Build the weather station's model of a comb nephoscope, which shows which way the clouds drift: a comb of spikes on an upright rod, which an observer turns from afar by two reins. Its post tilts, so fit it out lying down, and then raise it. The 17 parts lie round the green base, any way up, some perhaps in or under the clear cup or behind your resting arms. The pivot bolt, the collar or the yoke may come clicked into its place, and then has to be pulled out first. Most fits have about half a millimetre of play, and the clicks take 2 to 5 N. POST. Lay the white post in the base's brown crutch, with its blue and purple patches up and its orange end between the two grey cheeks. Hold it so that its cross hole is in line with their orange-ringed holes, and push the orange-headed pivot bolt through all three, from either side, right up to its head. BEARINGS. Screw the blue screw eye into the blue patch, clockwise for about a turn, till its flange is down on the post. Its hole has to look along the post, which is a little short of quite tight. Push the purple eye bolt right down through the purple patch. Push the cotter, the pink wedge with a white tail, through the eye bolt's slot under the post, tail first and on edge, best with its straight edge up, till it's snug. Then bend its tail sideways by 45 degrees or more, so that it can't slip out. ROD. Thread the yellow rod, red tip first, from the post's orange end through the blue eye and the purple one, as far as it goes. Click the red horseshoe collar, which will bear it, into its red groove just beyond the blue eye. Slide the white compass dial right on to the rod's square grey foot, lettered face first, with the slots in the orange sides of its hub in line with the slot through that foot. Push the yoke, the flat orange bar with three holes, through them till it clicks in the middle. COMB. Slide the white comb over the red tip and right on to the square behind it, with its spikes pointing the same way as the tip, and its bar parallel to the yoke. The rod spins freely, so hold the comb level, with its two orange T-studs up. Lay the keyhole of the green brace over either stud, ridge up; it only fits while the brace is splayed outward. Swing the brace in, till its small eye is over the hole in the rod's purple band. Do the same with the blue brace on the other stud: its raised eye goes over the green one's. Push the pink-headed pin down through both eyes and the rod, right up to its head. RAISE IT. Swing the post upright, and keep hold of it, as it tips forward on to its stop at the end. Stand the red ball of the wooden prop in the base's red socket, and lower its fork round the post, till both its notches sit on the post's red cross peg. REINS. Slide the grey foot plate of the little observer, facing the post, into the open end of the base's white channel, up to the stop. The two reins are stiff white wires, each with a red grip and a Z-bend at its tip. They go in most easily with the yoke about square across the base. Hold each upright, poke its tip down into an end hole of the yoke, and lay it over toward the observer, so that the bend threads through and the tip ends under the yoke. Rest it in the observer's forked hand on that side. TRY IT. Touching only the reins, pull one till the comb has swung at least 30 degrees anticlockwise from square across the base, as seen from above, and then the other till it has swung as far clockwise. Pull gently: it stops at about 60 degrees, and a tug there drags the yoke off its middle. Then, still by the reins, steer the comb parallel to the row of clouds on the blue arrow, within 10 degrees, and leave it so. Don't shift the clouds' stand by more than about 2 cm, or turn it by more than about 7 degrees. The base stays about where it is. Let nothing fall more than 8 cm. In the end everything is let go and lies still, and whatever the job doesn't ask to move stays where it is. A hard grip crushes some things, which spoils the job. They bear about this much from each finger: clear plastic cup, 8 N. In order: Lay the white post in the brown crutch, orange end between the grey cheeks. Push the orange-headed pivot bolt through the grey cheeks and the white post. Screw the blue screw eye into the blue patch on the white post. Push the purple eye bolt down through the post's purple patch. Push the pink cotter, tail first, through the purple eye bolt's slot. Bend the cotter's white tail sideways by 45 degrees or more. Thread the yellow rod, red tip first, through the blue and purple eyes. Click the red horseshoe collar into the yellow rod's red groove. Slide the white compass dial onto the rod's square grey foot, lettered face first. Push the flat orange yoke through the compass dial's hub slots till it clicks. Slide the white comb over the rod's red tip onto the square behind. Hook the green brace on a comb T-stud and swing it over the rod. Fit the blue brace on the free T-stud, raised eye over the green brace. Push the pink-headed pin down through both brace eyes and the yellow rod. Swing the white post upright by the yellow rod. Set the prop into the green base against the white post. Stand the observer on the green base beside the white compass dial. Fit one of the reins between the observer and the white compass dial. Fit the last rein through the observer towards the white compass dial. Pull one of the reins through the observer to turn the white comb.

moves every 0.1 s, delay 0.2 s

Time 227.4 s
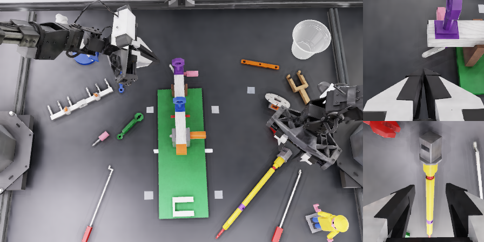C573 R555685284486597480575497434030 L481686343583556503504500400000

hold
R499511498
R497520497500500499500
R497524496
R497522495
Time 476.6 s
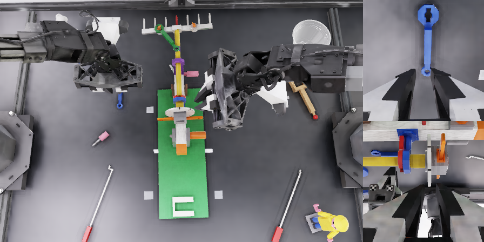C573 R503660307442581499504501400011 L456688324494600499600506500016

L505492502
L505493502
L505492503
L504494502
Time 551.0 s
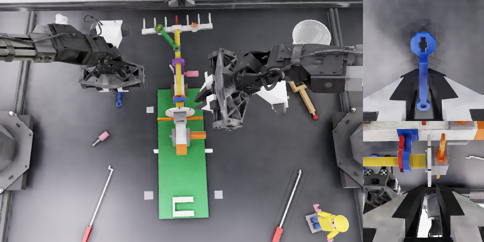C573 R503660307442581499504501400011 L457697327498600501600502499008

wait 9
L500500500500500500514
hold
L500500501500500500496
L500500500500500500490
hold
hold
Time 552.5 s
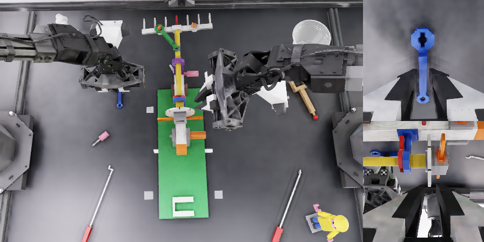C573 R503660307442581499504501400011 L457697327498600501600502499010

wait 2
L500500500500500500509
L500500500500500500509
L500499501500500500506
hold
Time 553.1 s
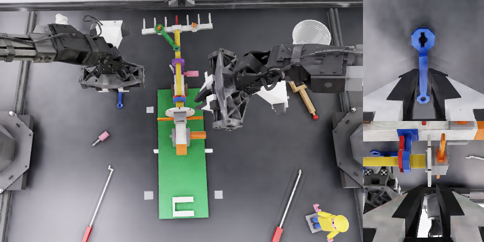C573 R503660307442581499504501400011 L457697327498600501600502499013

hold
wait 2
L500495500
L500489500
L501482501
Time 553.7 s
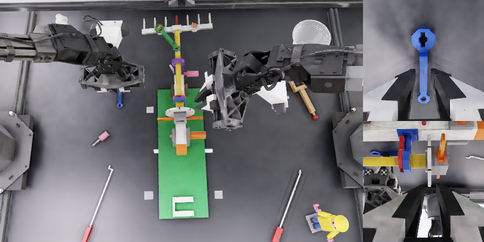C573 R503660307442581499504501400011 L457697327498600501600502499017

L503476502
L504471502
L504468502
L504476502
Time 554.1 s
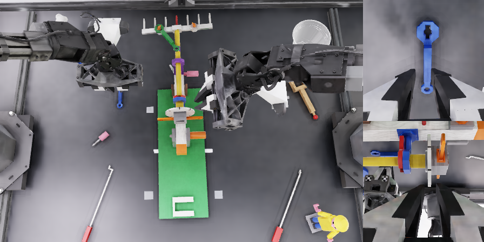C573 R503660307442581499504501400011 L456693326496600500600504499017

L504486502
L503492503
L504493502
L504493503
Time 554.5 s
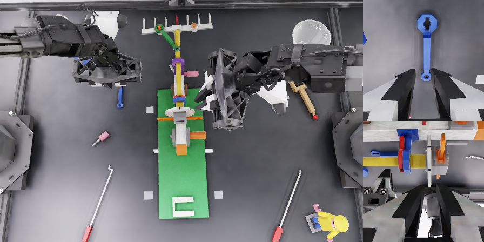C573 R503660307442581499504501400011 L456688326496600500600504499017

L503494502
L502497501
hold
hold
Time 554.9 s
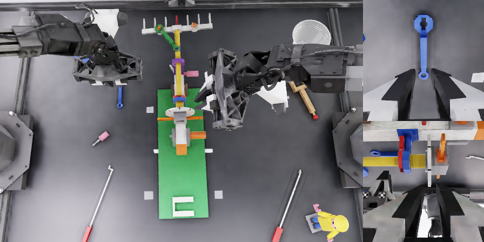C573 R503660307442581499504501400011 L457686327498600500600502499017

hold
L500503501500500500505
L500506501500499499505
L500507501
L498507500
L496507499
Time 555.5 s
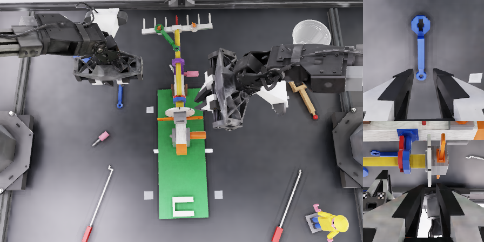C573 R503660307442581499504501400011 L458686327499600501600501499021

L495506498
L494507498
L495507498
L495506498
L496506498
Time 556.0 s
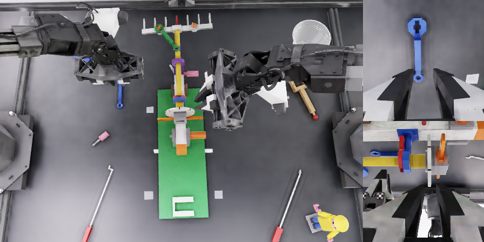C573 R503660307442581499504501400011 L458686328500600502600500499021

L497504499
L498502500
hold
hold
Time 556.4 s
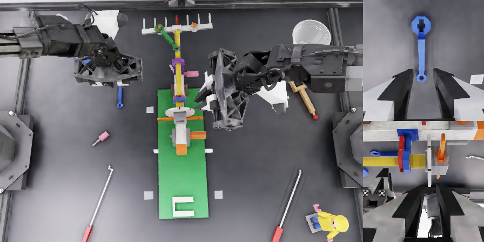C573 R503660307442581499504501400011 L457687327499600501600501500021

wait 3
L500511501
L500521500
L500525501
L500524501
L500518501
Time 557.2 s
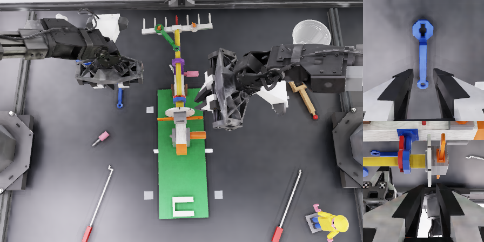C573 R503660307442581499504501400011 L457692327499600501600501500021

L501514500
L500510500
L501507499
L501503500
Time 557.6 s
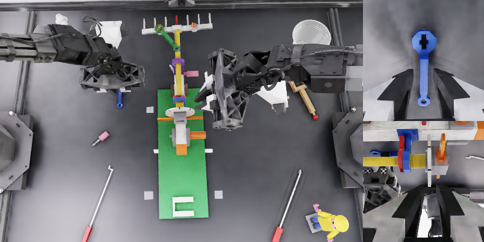C573 R503660307442581499504501400011 L457698327499600501600501500021

hold
hold
hold
L500501499500501500479
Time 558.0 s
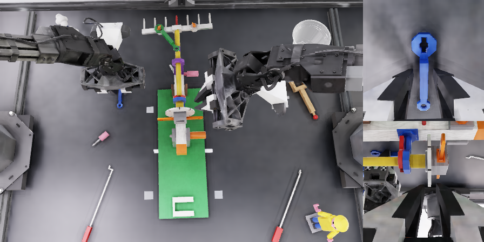C573 R503660307442581499504501400011 L457699327499600501600501500021

L500500499500500500479
L500500499500500500491
L500500500500500500493
L500500500500500500493
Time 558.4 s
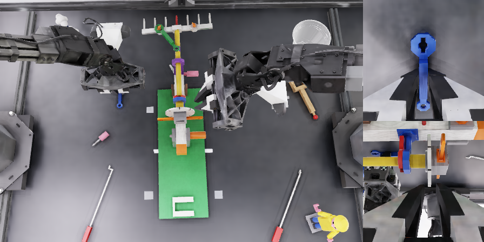C573 R503660307442581499504501400011 L457699327499600501600501500008

L500500500500500500493
L500493500
L500486500
L501478500
L503472502
L505470503
L506472503
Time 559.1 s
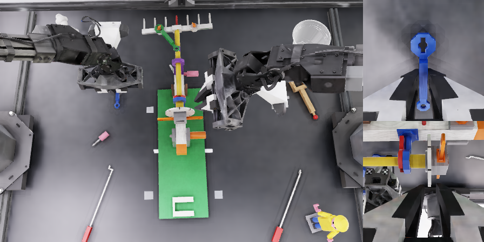C573 R503660307442581499504501400011 L456697327497600500600503500008

L506480503
L506487503
L505491503
L506491503
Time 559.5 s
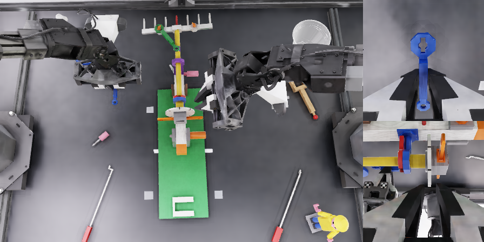C573 R503660307442581499504501400011 L456691327497600499600503500008

L504494502
L503497501
L501498501
hold
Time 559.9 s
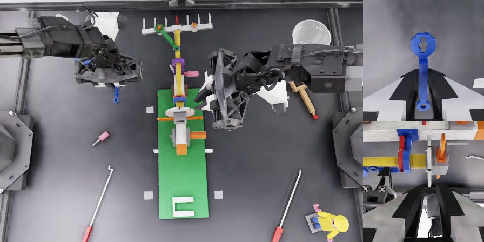C573 R503660307442581499504501400011 L457689327498600500600502500008

hold
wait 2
L501507500
L501512500
L500516499
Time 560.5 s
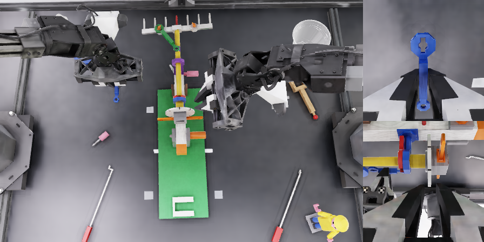C573 R503660307442581499504501400011 L457688327499600501600501500008

L497517498
L495517497
L495517497
L495517497
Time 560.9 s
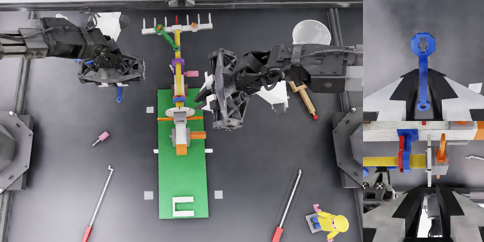C573 R503660307442581499504501400011 L458691328501600502600499500008

L494514496
L494513496
L494514496
L494513496
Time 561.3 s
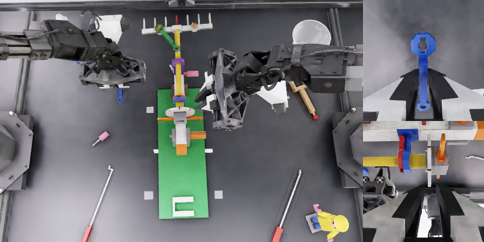C573 R503660307442581499504501400011 L459693328501600502600499500008

L494510496
L494509496
L494508496
L494508496
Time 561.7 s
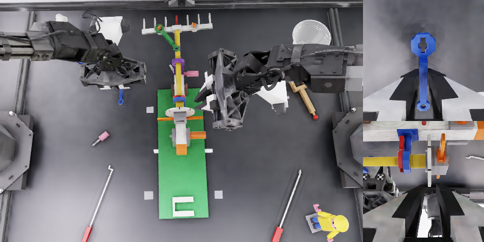C573 R503660307442581499504501400011 L459695328501600502600499500008

L494508497
L496506497
L497504498
hold
hold
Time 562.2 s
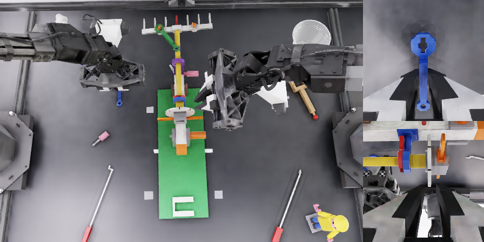C573 R503660307442581499504501400011 L457696328499600501600501500008

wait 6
L500499500500500500514
hold
L500500500500500500496
L501499500501500500490
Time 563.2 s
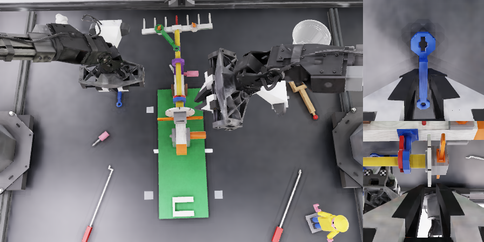C573 R503660307442581499504501400011 L457697327499600501600501500014

hold
hold
hold
hold
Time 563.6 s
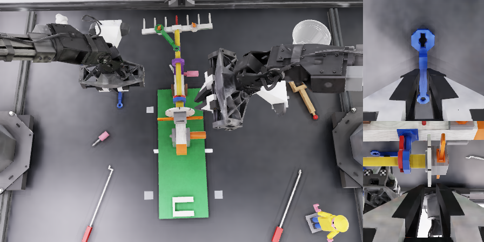C573 R503660307442581499504501400011 L457697327499600501600501500008

L500500500500501500509
L501500500500501500509
L501499500500500499506
hold
hold
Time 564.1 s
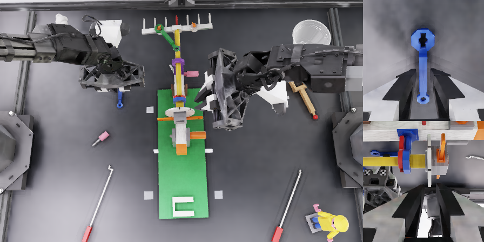C573 R503660307442581499504501400011 L457697327499600501600501500016

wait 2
L499495501
L499489500
L500483500
L501478501
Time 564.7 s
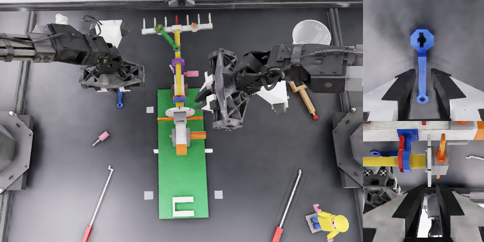C573 R503660307442581499504501400011 L457696327499600501600501500017

L502474502
L503470503
L504478503
L503488503
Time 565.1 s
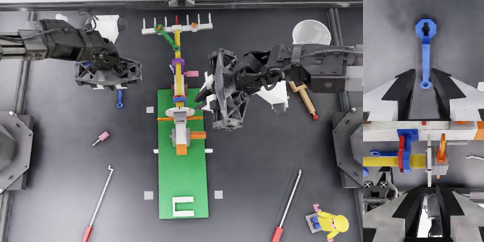C573 R503660307442581499504501400011 L456690327498600500600502500017

L503494502
L503495503
L503496502
L504496503
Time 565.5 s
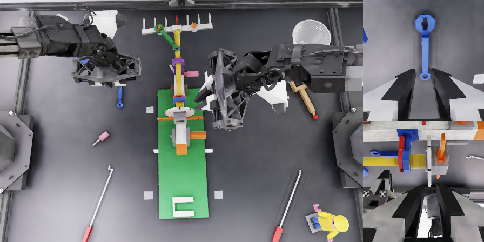C573 R503660307442581499504501400011 L456687327498600501600502500017

L503497503
L502497502
hold
hold
hold
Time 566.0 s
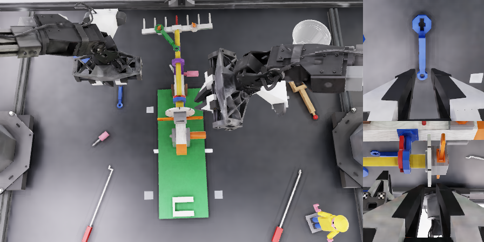C573 R503660307442581499504501400011 L457686327499600501600501500017

hold
L500503500500500501505
L500506500500500501505
L499508501
L498507500
L498506500
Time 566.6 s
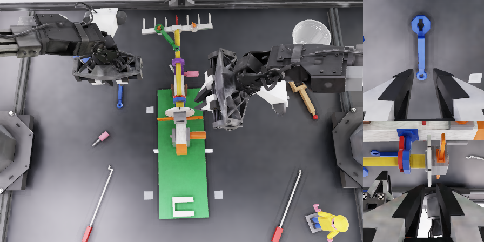C573 R503660307442581499504501400011 L457686327499600501600501500021

L498506499
L498506499
L497507499
L498505499
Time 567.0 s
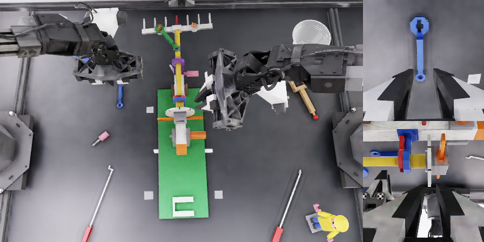C573 R503660307442581499504501400011 L458686328500600502600500500021

L498504499
L498502499
L498502499
hold
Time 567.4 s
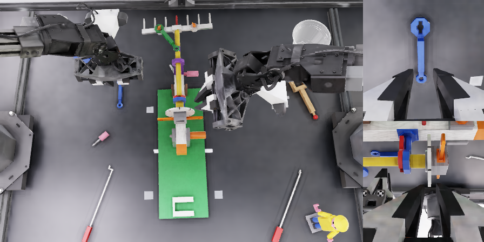C573 R503660307442581499504501400011 L457687328499600501600501500021

hold
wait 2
L500510500
L501521500499499500500
L501525500
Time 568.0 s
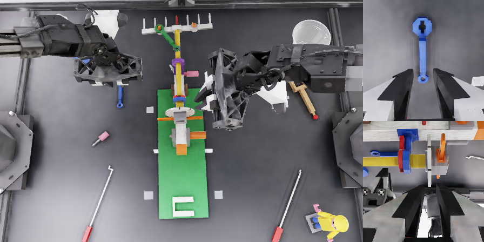C573 R503660307442581499504501400011 L457688327498600501600502500021

L500524500
L500518500
L499514500
L500509500
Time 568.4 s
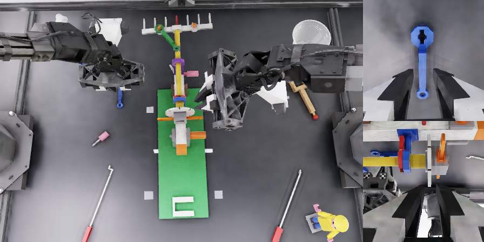C573 R503660307442581499504501400011 L457696327498600501600502500021

L500507500
L500504500
hold
hold
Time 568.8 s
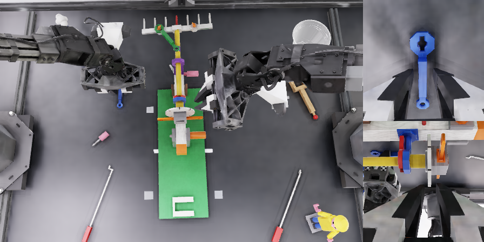C573 R503660307442581499504501400011 L457699327498600501600502500021

hold
L499500500500500500479
L500499501500499500479
L500499501500499500491
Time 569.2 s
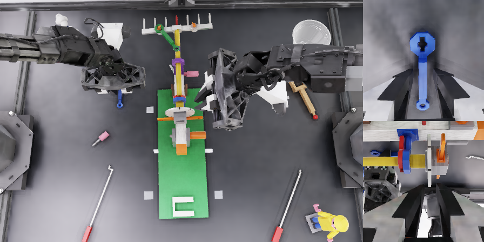C573 R503660307442581499504501400011 L457700327498600500600502500015

L500499501500500500493
L500499501500500500493
L500499501500500500493
L500493500
L501486501
L502477501
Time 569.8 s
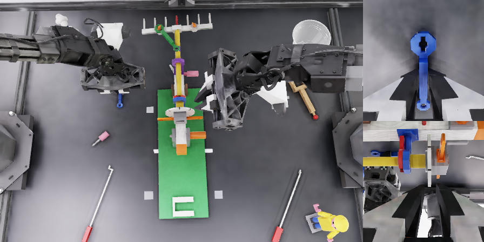C573 R503660307442581499504501400011 L457700327498600500600502500008

L504471502
L505471503
L504473503
L504481503
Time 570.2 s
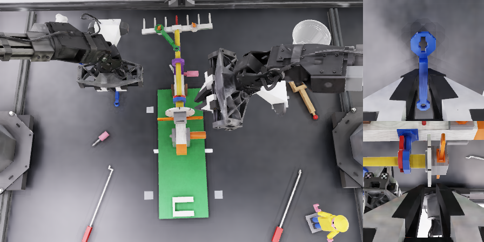C573 R503660307442581499504501400011 L456694327496600499600504500008

L504488503
L504493503
L505493503502500498493
L505493502
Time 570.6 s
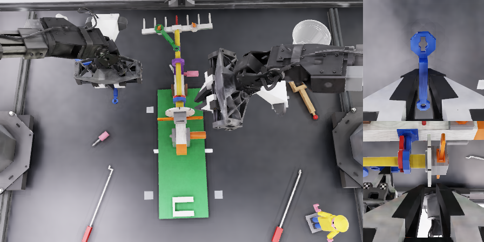C573 R503660307442581499504501400011 L456690327496600499600504500008

L505493503
L503495502
L503497501
hold
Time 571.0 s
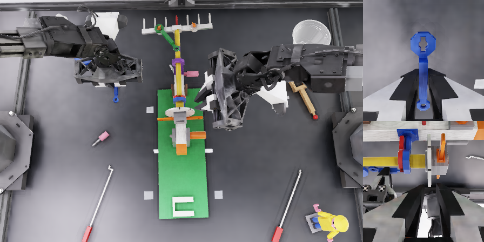C573 R503660307442581499504501400011 L457689327498600500600502501008

hold
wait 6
L499501498500493500493
L498501498500486500493
L497502496500481500493
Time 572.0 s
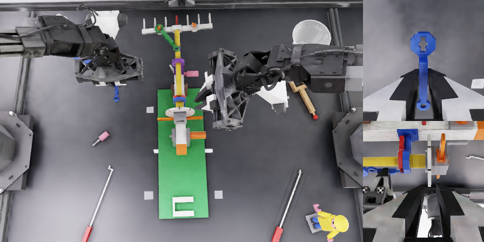C573 R503660307442581499504501400011 L457688328498600501600502502008

L495504494499480500493
L493505493499480500493
L493505492499480501493
L493505492499479501493
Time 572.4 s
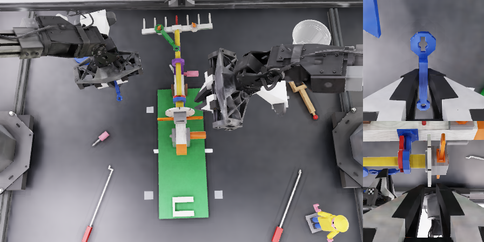C573 R503660307442581499504501400011 L457688328499600501596501527008

L494505492499480501493
L494506492499480501493
L493506492499480501493
L493505492499480501493
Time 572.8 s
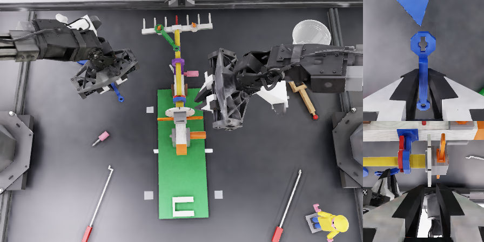C573 R503660307442581499504501400011 L457688326499600501585500552008

L493505492499480501493
L493506492498480501493
L492507492498480501493
L493514492498484501493
